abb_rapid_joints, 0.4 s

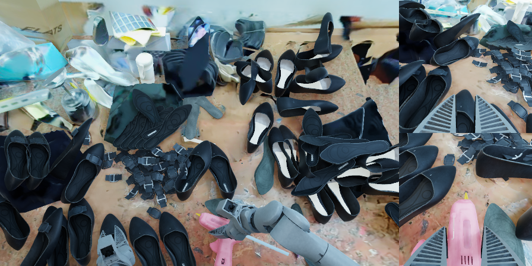R joints -71 -61 -16 -144 33 -73 31, 347 -115 59, 20 43 -88, 89 -46 -3, 61. L joints 132 -3 26 -163 -1 46 42, 306 227 130, 71 30 -64, 39 -92 -1, 30. Camera 24 -43 1277, 49 -1 -87, -2 -100 1
T_ROB_R: MoveAbsJ [-70.7,-61.3,-16.2,-144.1,33.4,-73.4,30.8], vmax, fine, tool0;
T_ROB_R: g_MoveTo 60.7;
T_ROB_L: MoveAbsJ [131.8,-2.5,26.0,-163.2,-1.4,46.2,42.2], vmax, fine, tool0;
T_ROB_L: g_MoveTo 30.4;

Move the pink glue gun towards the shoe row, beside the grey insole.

T_ROB_R: MoveAbsJ [-61.2,-53.5,-28.9,-141.9,37.3,-77.5,17.8], vmax, fine, tool0;
T_ROB_R: g_MoveTo 19.8;
T_ROB_L: g_MoveTo 30.7;
